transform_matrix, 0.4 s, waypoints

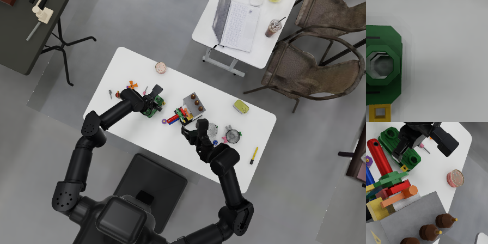R 512 -69 306, 38 55 -74, 58 -77 -26, 69. L 570 210 34, 25 -4 -97, -22 -98 -1, 102. Camera 423 -72 1383, 9 4 -100, 45 -89 0
right matrix: 0.715 0.584 0.384 0.512 0.333 -0.768 0.547 -0.069 0.614 -0.263 -0.744 0.306; gripper: 0.069
left matrix: 0.944 -0.215 0.252 0.570 -0.211 -0.976 -0.044 0.210 0.255 -0.012 -0.967 0.034; gripper: 0.102

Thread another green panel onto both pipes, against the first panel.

right matrix: 0.715 0.584 0.384 0.512 0.333 -0.768 0.547 -0.070 0.615 -0.264 -0.743 0.306; gripper: 0.070
left matrix: 0.944 -0.210 0.254 0.571 -0.205 -0.978 -0.046 0.208 0.258 -0.009 -0.966 0.030; gripper: 0.065
